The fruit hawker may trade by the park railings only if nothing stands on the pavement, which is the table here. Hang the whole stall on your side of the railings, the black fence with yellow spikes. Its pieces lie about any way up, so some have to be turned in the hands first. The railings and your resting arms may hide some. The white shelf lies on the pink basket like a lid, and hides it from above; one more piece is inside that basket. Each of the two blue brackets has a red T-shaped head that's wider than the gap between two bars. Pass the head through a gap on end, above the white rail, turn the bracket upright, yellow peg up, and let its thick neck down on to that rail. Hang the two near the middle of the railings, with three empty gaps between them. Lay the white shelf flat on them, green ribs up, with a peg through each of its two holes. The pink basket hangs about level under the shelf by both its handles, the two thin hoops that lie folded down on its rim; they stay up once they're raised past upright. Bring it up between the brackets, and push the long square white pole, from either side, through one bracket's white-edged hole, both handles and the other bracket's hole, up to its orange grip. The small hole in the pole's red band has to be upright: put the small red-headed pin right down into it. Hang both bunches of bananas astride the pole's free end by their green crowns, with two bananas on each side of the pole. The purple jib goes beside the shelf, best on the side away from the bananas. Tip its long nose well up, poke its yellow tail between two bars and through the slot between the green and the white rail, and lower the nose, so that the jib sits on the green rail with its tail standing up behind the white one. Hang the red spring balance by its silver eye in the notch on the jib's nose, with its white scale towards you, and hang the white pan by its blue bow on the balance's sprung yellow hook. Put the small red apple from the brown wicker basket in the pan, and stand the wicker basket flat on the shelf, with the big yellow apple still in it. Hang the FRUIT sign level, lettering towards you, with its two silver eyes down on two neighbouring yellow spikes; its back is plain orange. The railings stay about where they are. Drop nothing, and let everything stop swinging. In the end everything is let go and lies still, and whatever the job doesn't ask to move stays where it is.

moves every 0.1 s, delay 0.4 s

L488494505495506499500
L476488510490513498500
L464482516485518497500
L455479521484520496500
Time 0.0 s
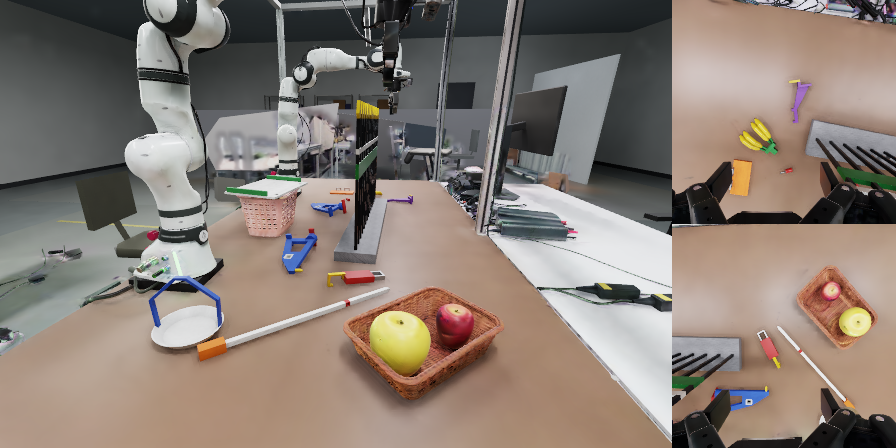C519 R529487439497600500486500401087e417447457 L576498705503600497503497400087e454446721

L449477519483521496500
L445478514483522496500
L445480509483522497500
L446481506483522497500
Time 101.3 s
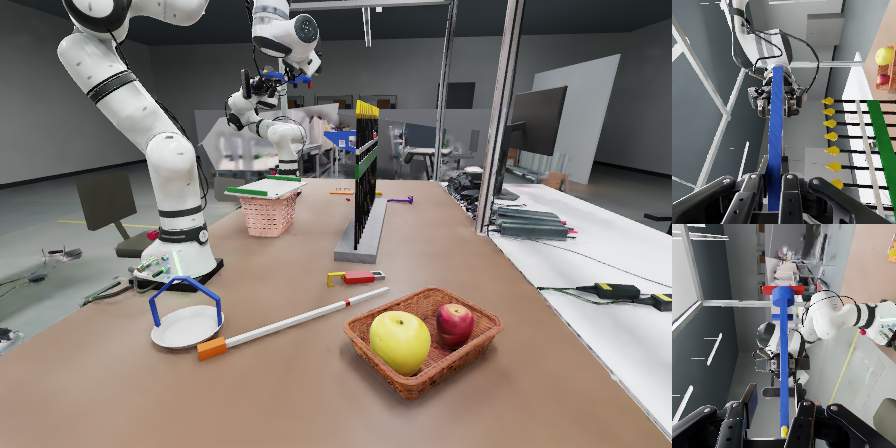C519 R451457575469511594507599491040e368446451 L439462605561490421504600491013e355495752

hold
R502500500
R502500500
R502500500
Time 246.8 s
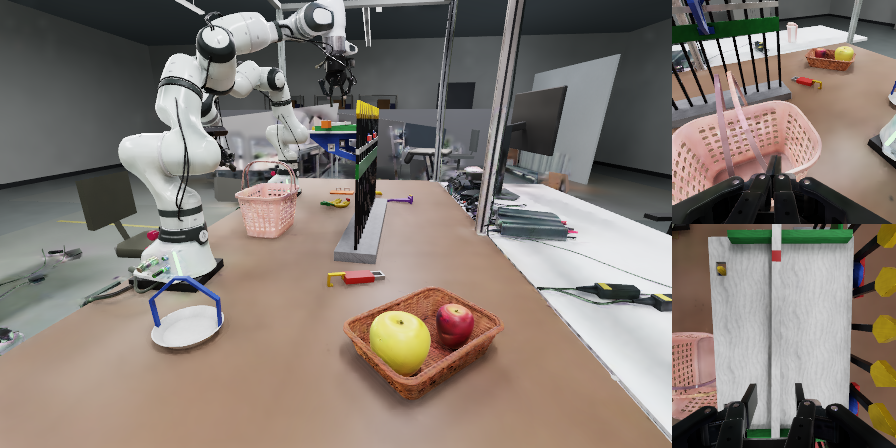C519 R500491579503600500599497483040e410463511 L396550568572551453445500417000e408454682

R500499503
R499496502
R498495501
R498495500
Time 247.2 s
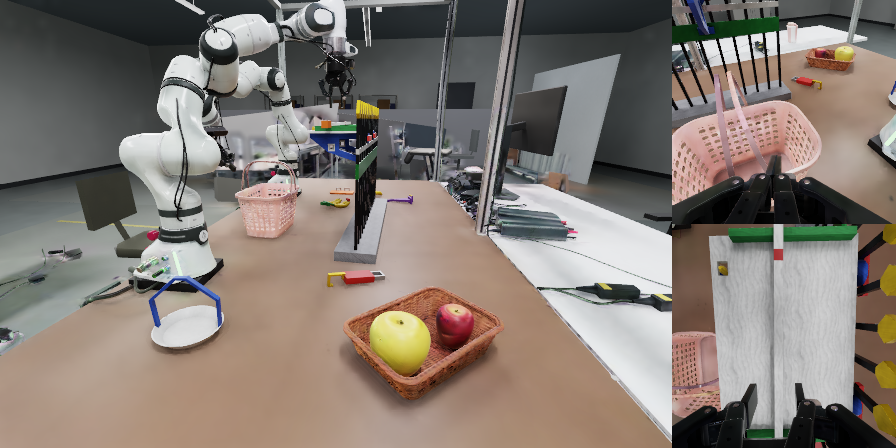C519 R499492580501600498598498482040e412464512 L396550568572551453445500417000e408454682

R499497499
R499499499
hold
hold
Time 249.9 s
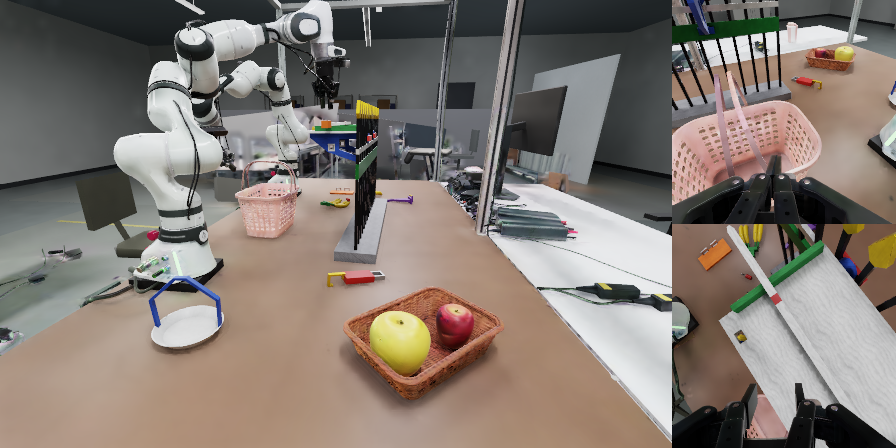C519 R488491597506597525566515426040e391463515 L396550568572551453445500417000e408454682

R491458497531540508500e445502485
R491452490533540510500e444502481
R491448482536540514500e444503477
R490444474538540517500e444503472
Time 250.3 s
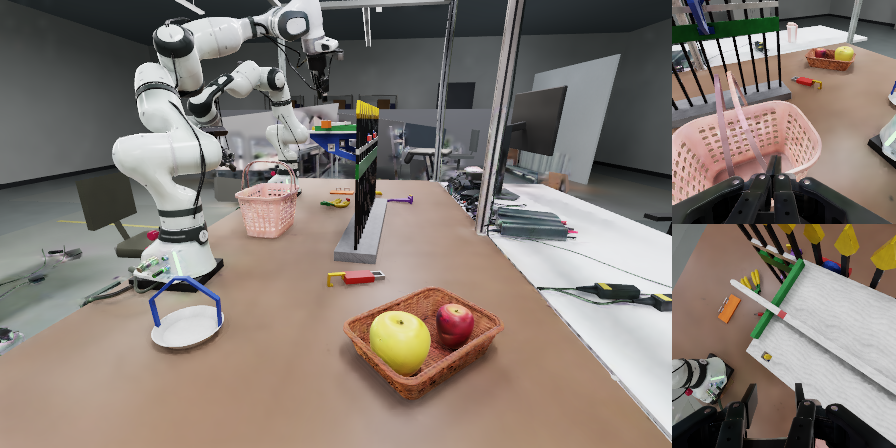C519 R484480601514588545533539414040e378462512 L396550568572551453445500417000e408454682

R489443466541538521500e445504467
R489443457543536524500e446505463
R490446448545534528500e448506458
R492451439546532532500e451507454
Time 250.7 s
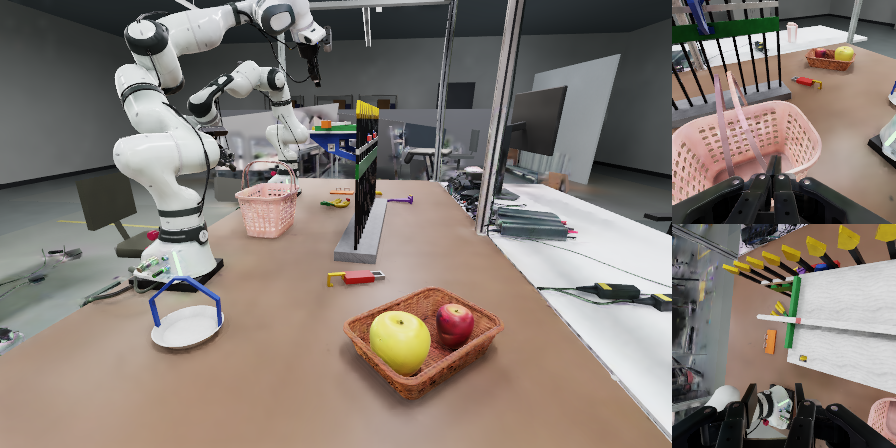C519 R480463598523570567492570429040e364460504 L396550568572551453445500417000e408454682

R495459433547529536500e455507451
R497468427547526539500e459508447
R500479424547522542500e464508445
R503490422547519544500e469509442
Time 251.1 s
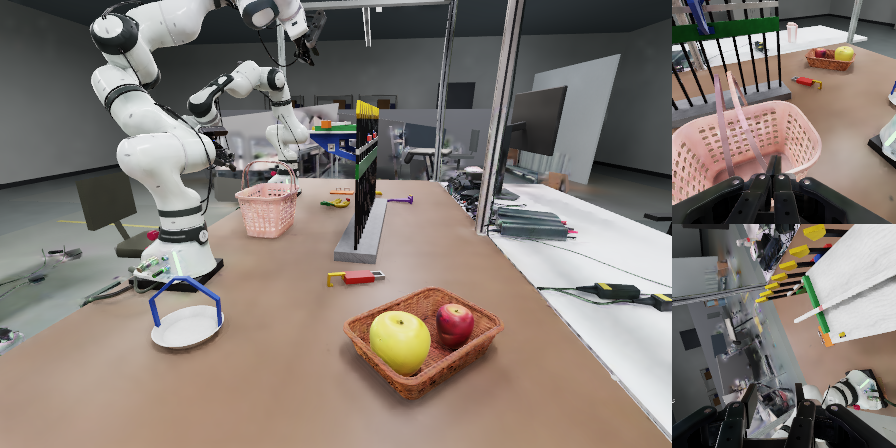C519 R477443584532543585451584476040e352460492 L396550568572551453445500417000e408454682

R506502423546516547500e474510440
R508515426545513548500e479510439
R509527431544511549500e483511439
R509538437543508550500e487512439
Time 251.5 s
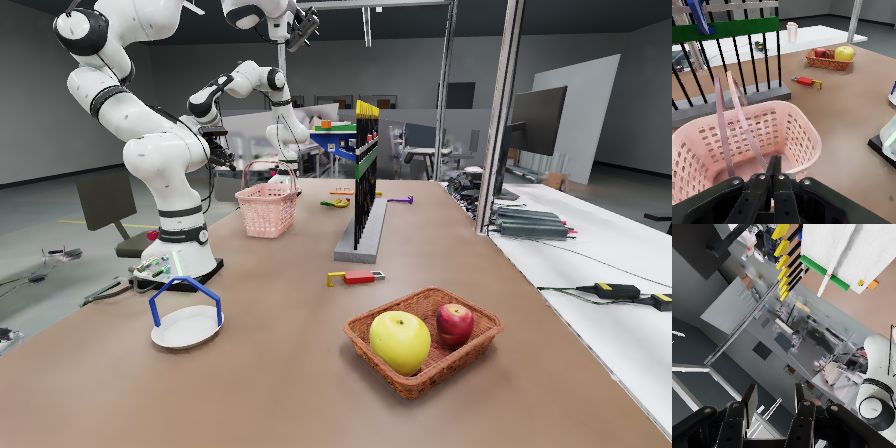C519 R479433562540514591420554527040e343460476 L396550568572551453445500417000e408454682

R509548443540506550500e492512440
R507556451538504549500e496513442
R505562459535503548500e499513444
R502566467533502546500e502513447
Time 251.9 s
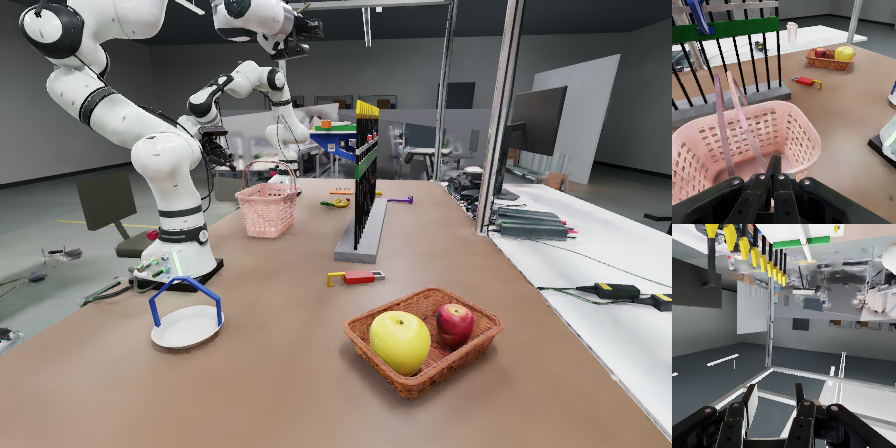C519 R484439541549495587413490548040e340461459 L396550568572551453445500417000e408454682

R499567474530501544500e504514450
R495566480526501541500e505514453
R492563485523501538500e506514457
R490558490520500535500e507514461
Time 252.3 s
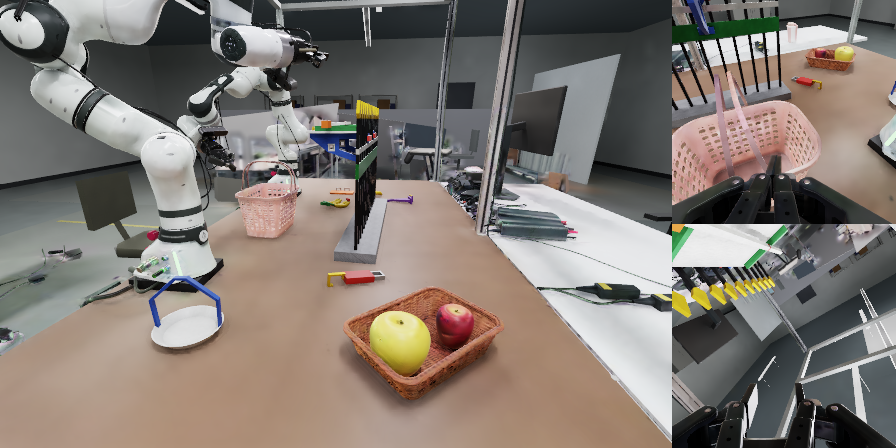C519 R489458527556490582435433536040e341462443 L396550568572551453445500417000e408454682

R488552493518500531500e506513466
R488545495515500526500e506512471
R489536496511500521500e504511475
R490526496508500516500e502511480
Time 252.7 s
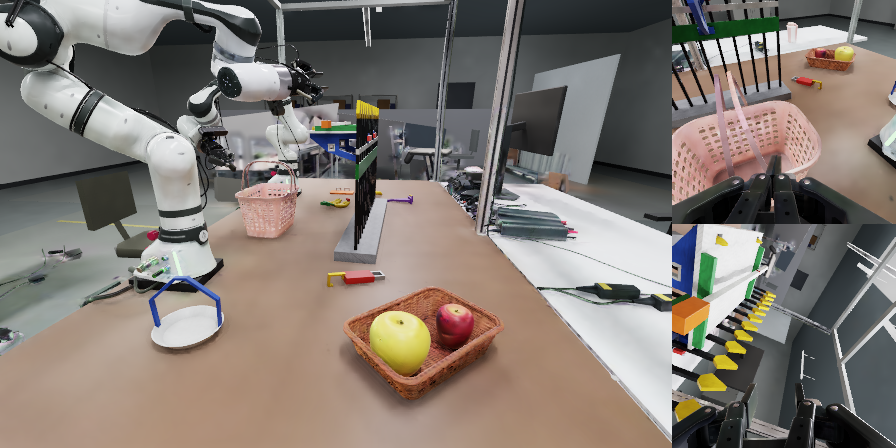C519 R489479523560494580470406515040e344464432 L396550568572551453445500417000e408454682

R492515496505501510500e500510484
R495506496503501505500e498509489
R496500496
R497497496
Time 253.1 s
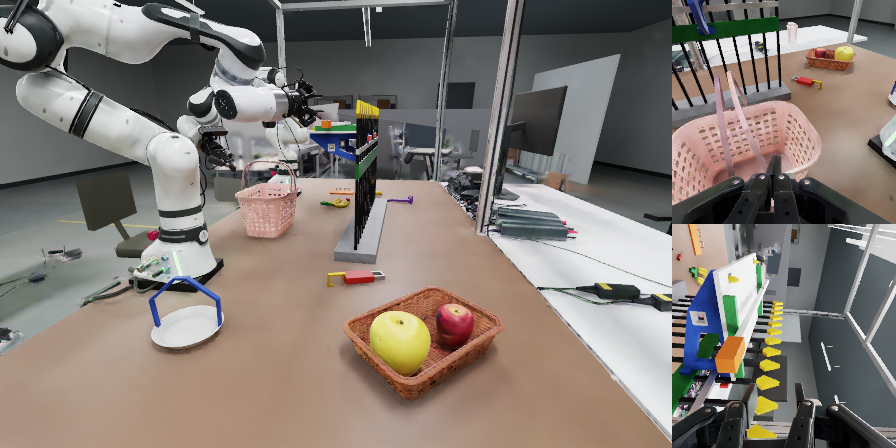C519 R486493523560498580495400502040e347465425 L396550568572551453445500417000e408454682

R498496496
R498496496
R498497496
R498497497
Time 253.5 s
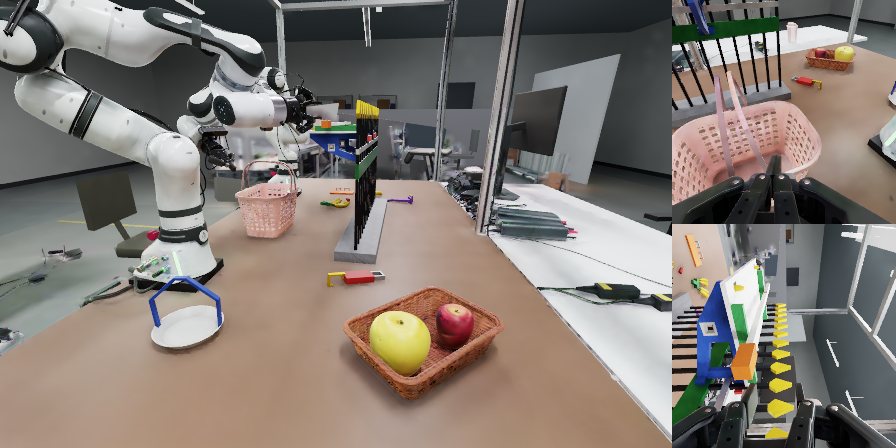C519 R486495523560499580499400499040e347466424 L396550568572551453445500417000e408454682

R498497498
R499499499
hold
hold
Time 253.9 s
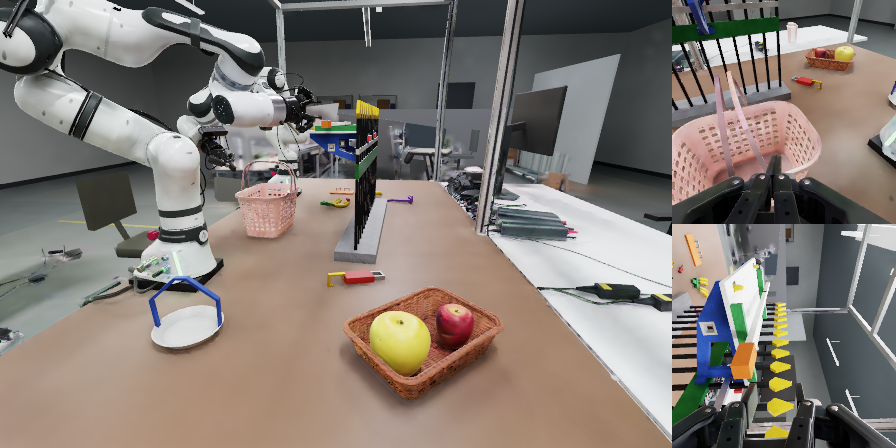C519 R485495522560499580499400499040e347466423 L396550568572551453445500417000e408454682

hold
hold
hold
hold
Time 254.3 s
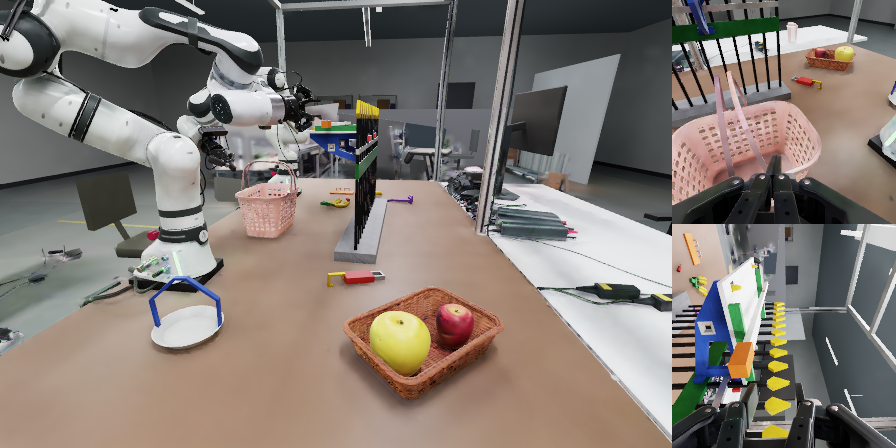C519 R485494522561498580499400499040e347467422 L396550568572551453445500417000e408454682

R502509506499500500507
R502517513499500500507
R503524519499499500510
R504527524
R507528527
R509527528e534468523
R512521526e535469522
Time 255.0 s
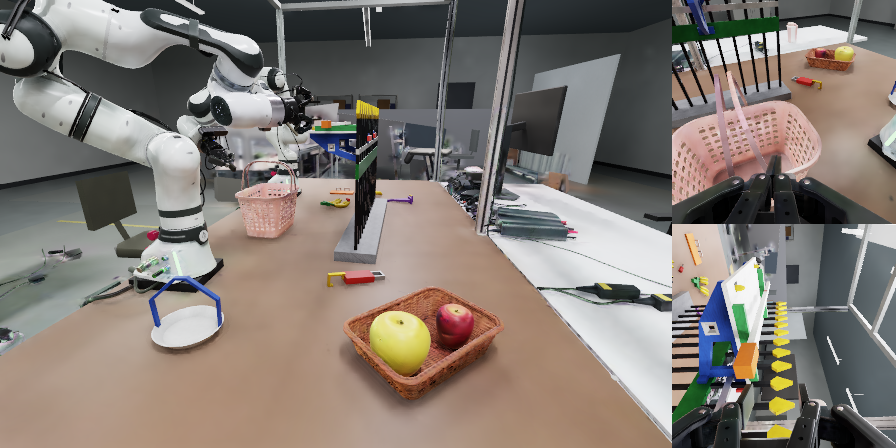C519 R485497523561499579500400499048e348466423 L396550568572551453445500417000e408454682

R515514525
R518504522
R522498521
R522496520
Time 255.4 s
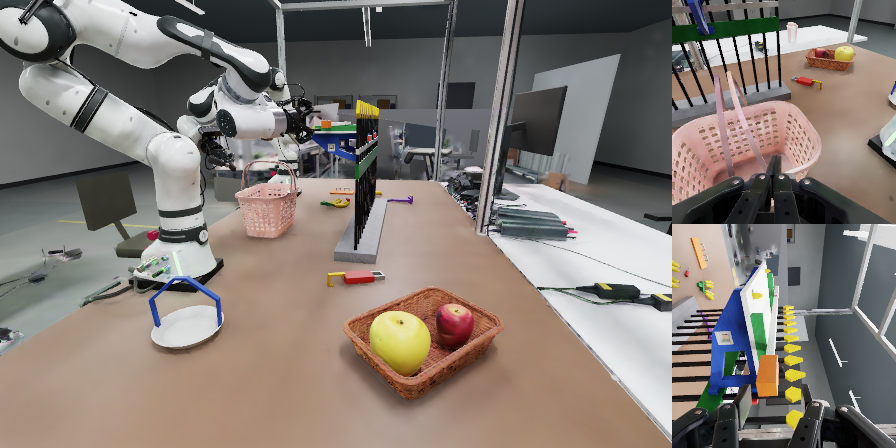C519 R485506530560500580501400499052e354460427 L396550568572551453445500417000e408454682

R521496521
R517497517
R513497512
R510497508
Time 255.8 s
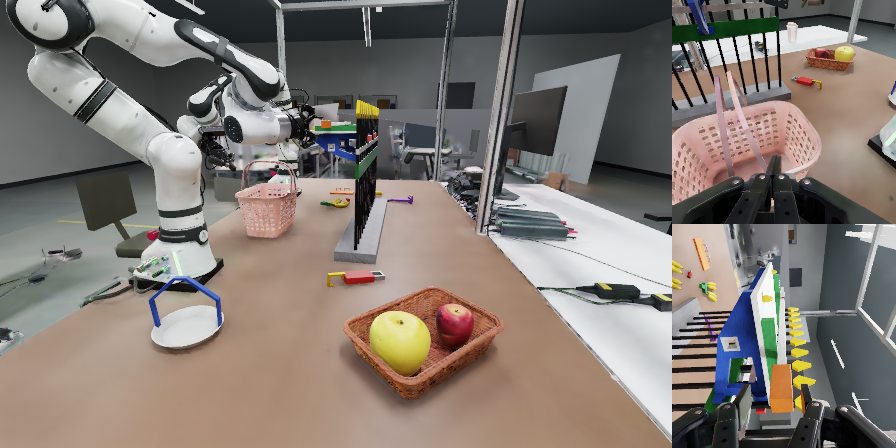C519 R487507535560500580501400499052e360455431 L396550568572551453445500417000e408454682

R508495506
R507494506
R506494505
R505496505500500498460
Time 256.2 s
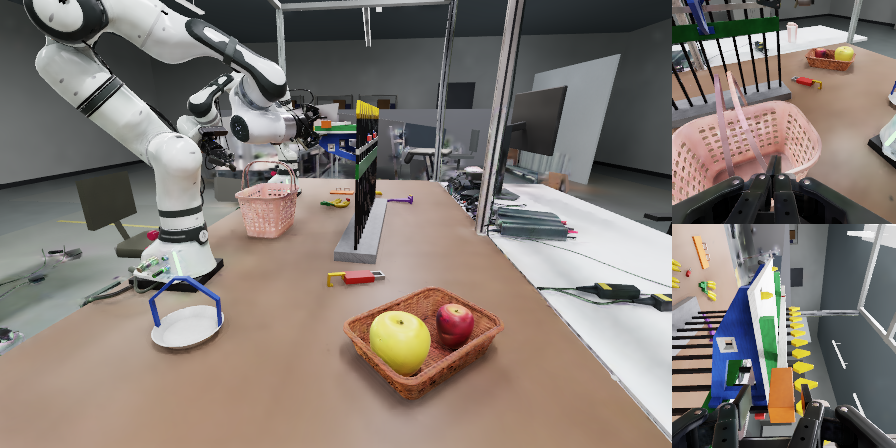C519 R490508538559501580502400500052e364452434 L396550568572551453445500417000e408454682

R504499503500500499460
R503500501500500499460
R502500499500500500462
R501500498500500500472
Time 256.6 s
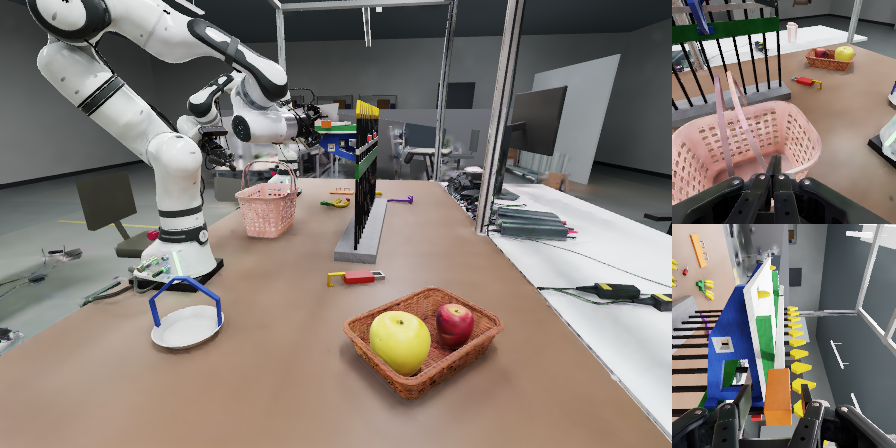C519 R491507539559500580500400500048e365451435 L396550568572551453445500417000e408454682

R501500497500500500475
R500500497500500500475
R500500498500500500475
hold
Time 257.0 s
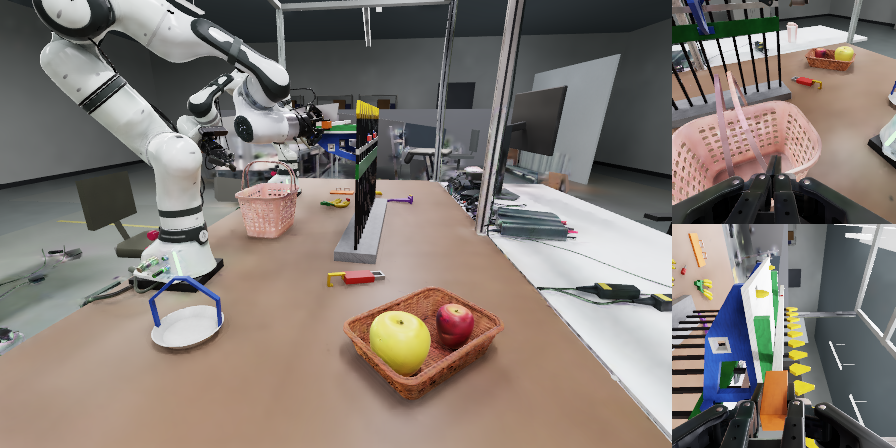C519 R492507540559499581499400500024e366450436 L396550568572551453445500417000e408454682

hold
R498500500
R498500500
R497493498
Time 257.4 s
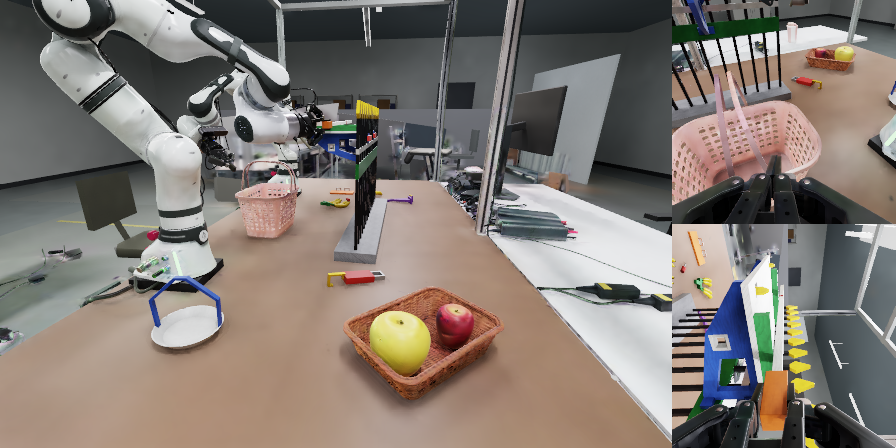C519 R492507539560499580499400500024e366450436 L396550568572551453445500417000e408454682

R495486497
R492468493
R490452488e476523467
R491456489e479521469
R491467492
R492483495
R494495498
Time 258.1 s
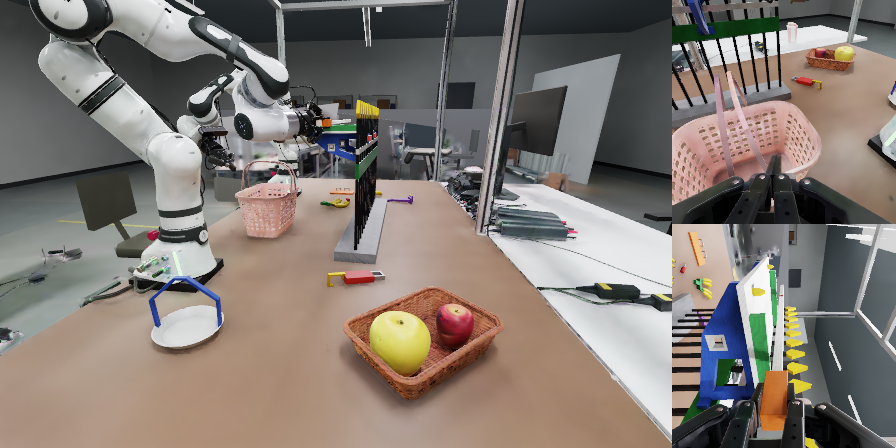C519 R492502538559500581498400501024e364452434 L396551568572551453445500417000e408454682

R496500499
R497500500
R498498499
R499498499
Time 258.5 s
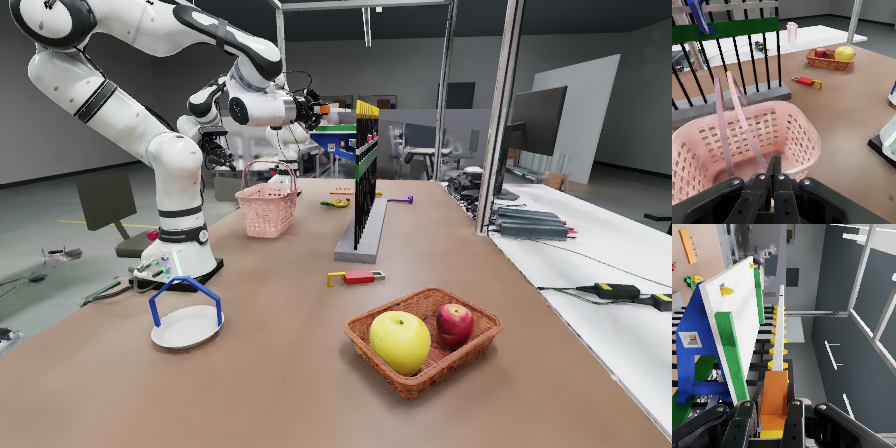C519 R490494536560498580497400500024e360455430 L396551568572551453445500417000e408454682

R500497499
hold
hold
hold
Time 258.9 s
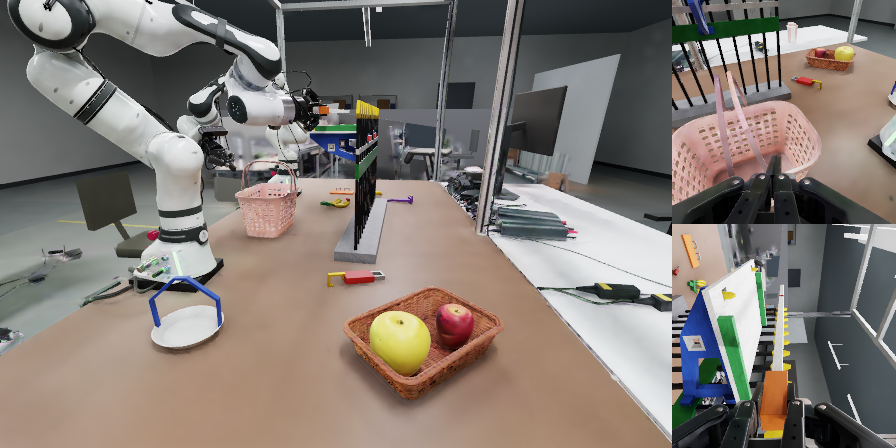C519 R489495536559500581500400500024e360456428 L396551568572551453445500417000e408454682

hold
hold
R507492495496500493490
R514483489493499485490
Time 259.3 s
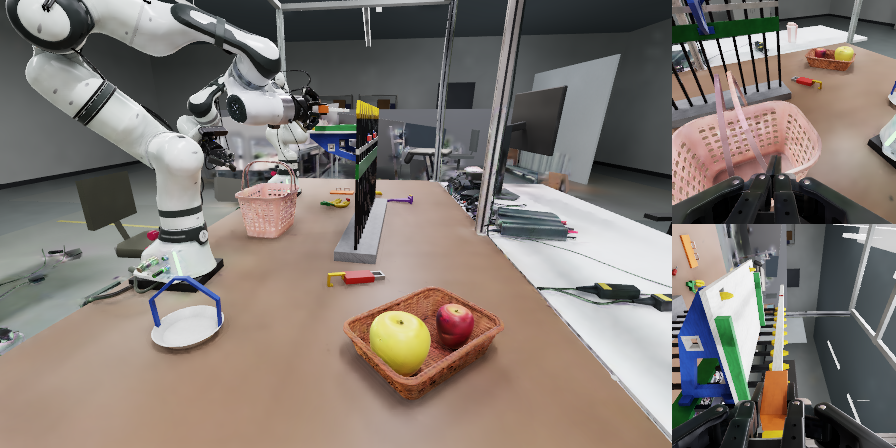C519 R489494536559499581499400499024e360456428 L396551568572551453445500417000e408454682

R520473484490499479490
R523467480490499475490
R522464481489499474490
R521464483489499473490
R520463485489499473490
R519463486489499473490
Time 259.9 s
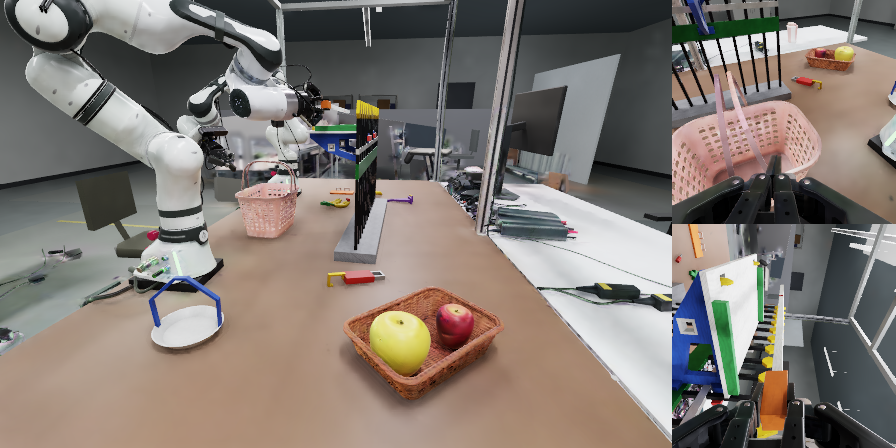C519 R492489533558498581487401507024e359456428 L396551568572551453445500417000e408454682

R519463486489499473490
R518464487488499473490
R517464487488499473490
R516465488488499473490
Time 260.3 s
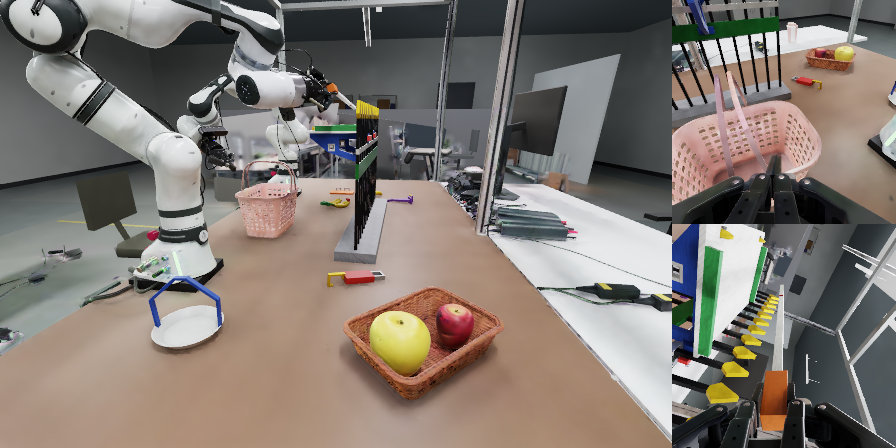C519 R498476526556493582460410519024e358456428 L396551568572551453445500417000e408454682

R515466488488499474490
R514467488488499474490
R513469489488499474490
R511471489488499474490
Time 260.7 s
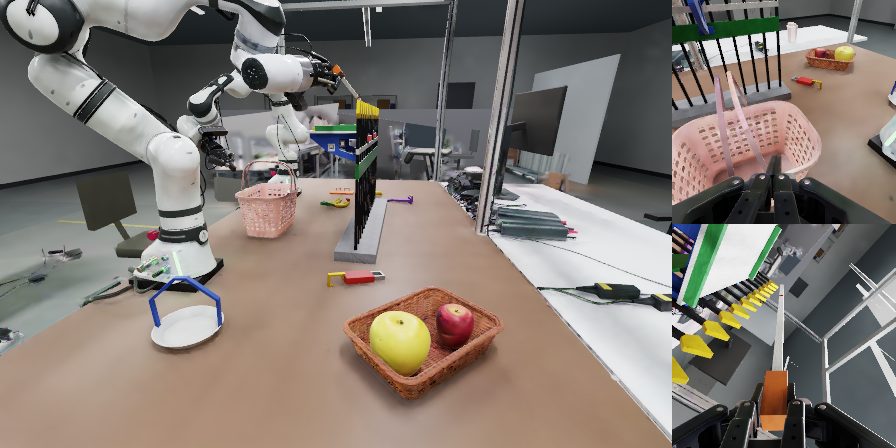C519 R502466522554489583441424528024e358456430 L396551568572551453445500417000e408454682

R510473489488499474490
R509474489488499474490
R507476489488499474490
R506477489488499473490
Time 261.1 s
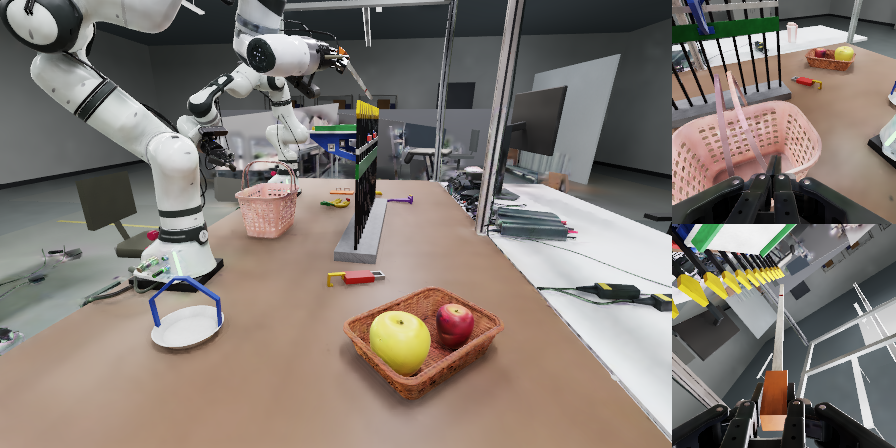C519 R506454516551486585423448538024e359455431 L396551568572551453445500417000e408454682

R505480489488499474490
R504482489488499474490
R502485490488499474490
R501486490488499474490
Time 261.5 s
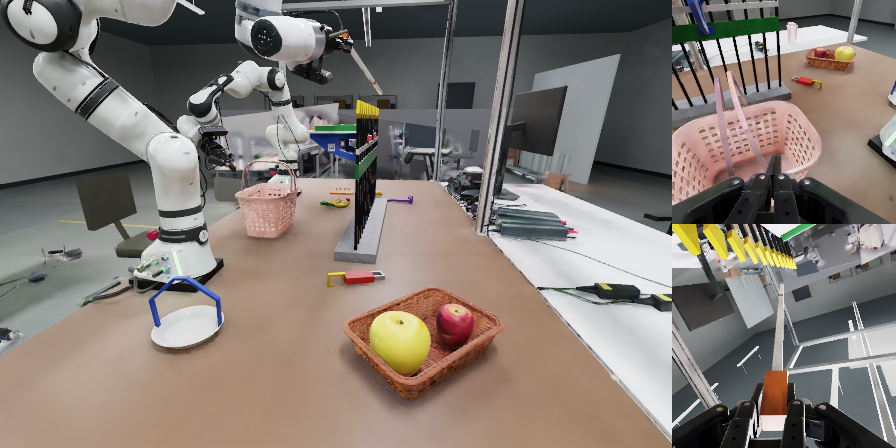C519 R507446511548483586414474544024e360454432 L396551568572551453445500417000e408454682

R500489489487499474490
R499490489487499474490
R498492488487499474490
R497494489488499473490
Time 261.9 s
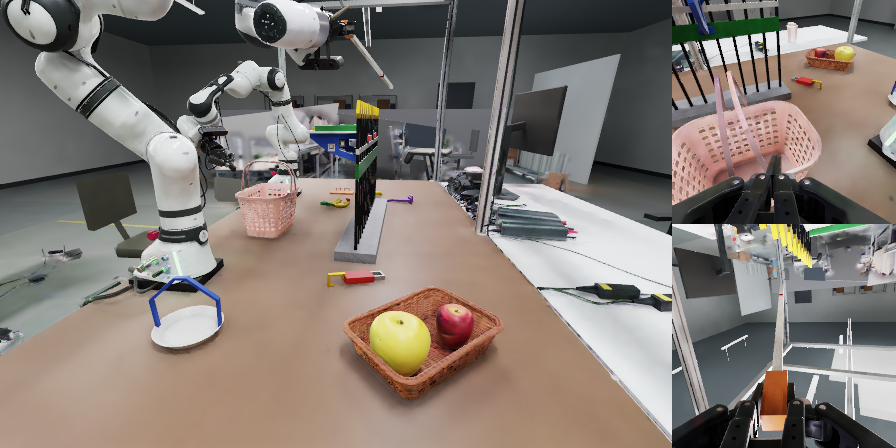C519 R508441506546482587411501546024e361454432 L396551568572551453445500417000e408454682

R496497489488499473490
R495499489487499474490
R494501489487499475490
R494502490489498477490
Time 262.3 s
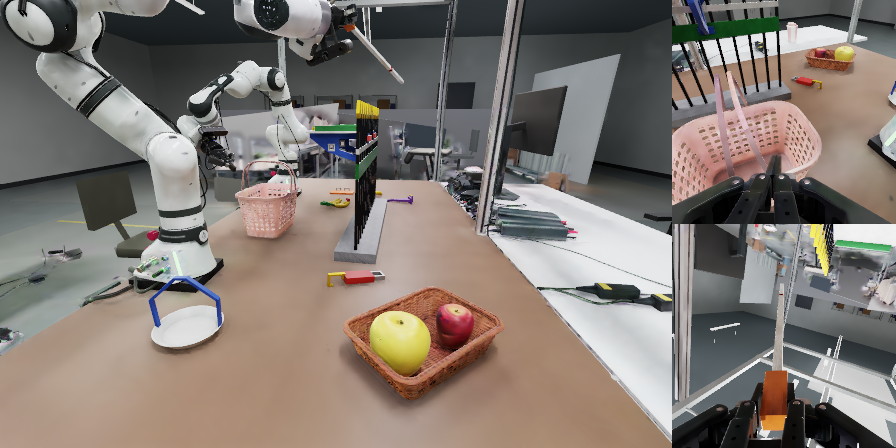C519 R508437501543483589416529546024e361454432 L396551568572551453445500417000e408454682

R493502493491498480490
R493503495492497483490
R493503496493497485490
R493503496493497486490
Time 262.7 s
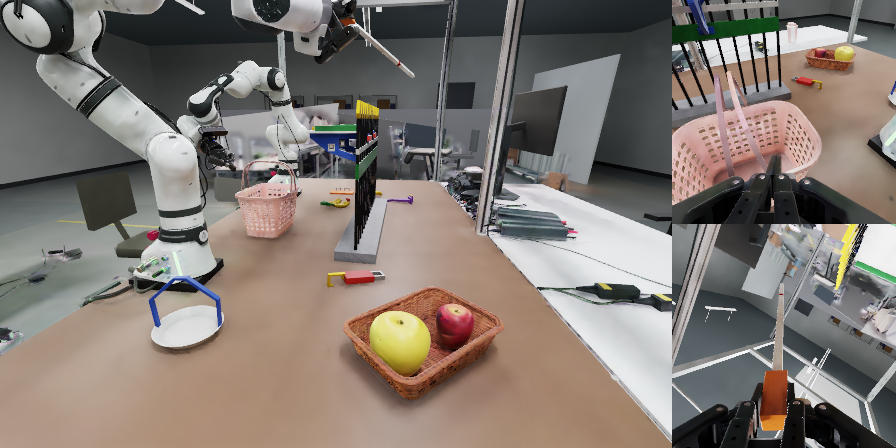C519 R507437496541484590427554542024e361454431 L396551568572551453445500417000e408454682

R493504496494497486490
R493503498495497489490
R494502501497497492490
R494501503498497495490
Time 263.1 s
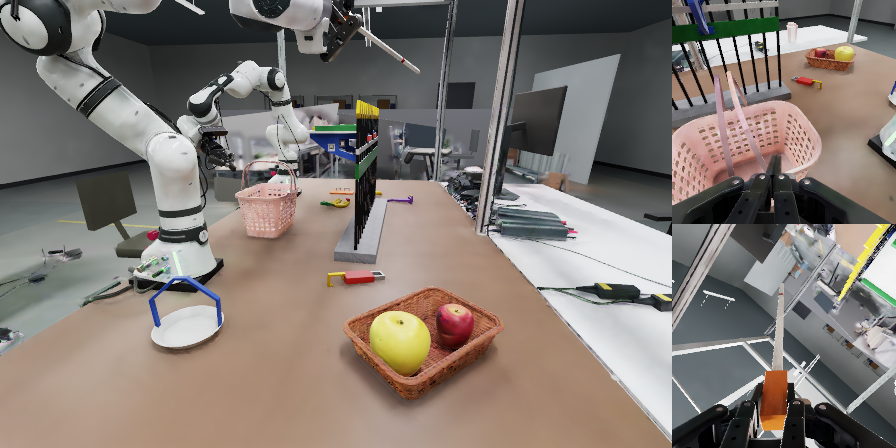C519 R506438494539485591435565539024e361454431 L396551568572551453445500417000e408454682

R494500504499497496490
R494500504499497497490
R494500504499497497490
R496500503500497498490
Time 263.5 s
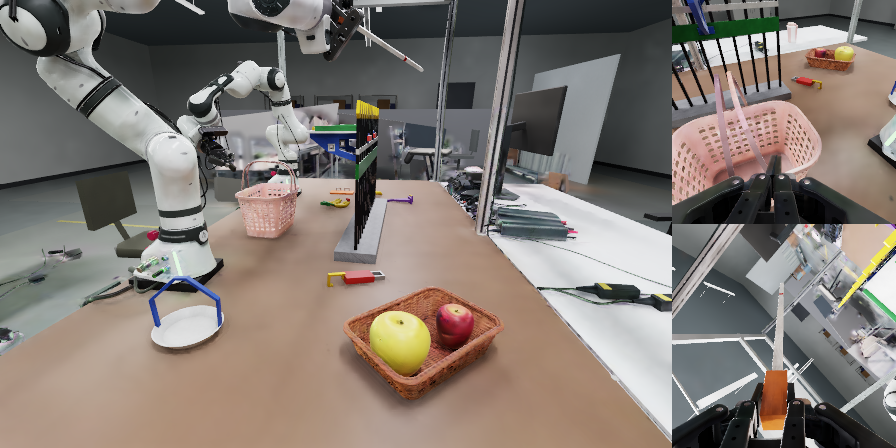C519 R506439492538486591441572536024e361455430 L396551568572551453445500417000e408454682

R498501503
R501501503
R502500502
R502499501
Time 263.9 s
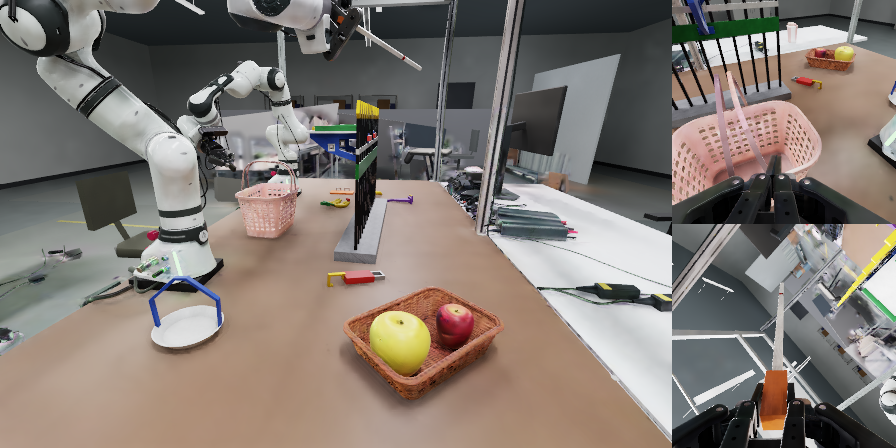C519 R505439492536485592442574534024e361454431 L396551568572551453445500417000e408454682

R501497500
R500497500
R500497500
hold
